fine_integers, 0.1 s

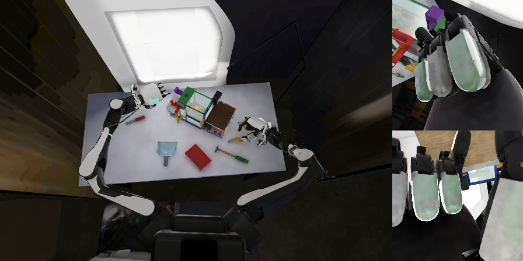R 404 -246 86, -26 92 -31, -96 -27 1, 35, tips 44 107 74, 49 46 80, 24 79 11, 36 79 -5, 51 78 -21. L 534 211 253, 15 -34 -93, 47 -80 37, 53, tips 19 -115 69, 21 -34 73, 16 -78 7, 32 -76 -5, 50 -74 -17. Camera 6 18 1191, 35 0 -94, 1 -100 1
40450,-24579,8618,-16609,12733,12165,3525,4443,10653,7413,4927,4592,7961,2434,7895,1080,3611,7903,-543,5078,7769,-2073,53381,21135,25336,26654,7189,752,5347,1909,-11498,6947,2072,-3403,7328,1592,-7755,704,3243,-7647,-516,4957,-7432,-1737

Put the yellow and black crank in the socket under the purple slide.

39211,-27057,5638,-16002,13203,11868,4191,4448,10618,7404,4928,4630,7950,2434,7895,1080,3612,7903,-543,5078,7769,-2073,55265,20081,26080,26276,8249,8,5003,1898,-11574,6953,2076,-3434,7324,1593,-7755,705,3243,-7647,-515,4956,-7432,-1739
